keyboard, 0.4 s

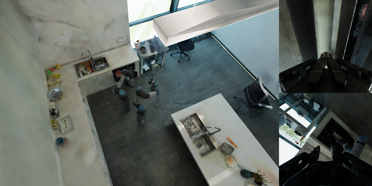R 208 2392 1509, -38 56 74, -55 51 -66, 31. L -287 2801 1876, -6 62 78, -26 -77 58, 1. Camera 2987, 0 89 45, 100 0 0

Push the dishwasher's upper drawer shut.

L> a10 w21 x1
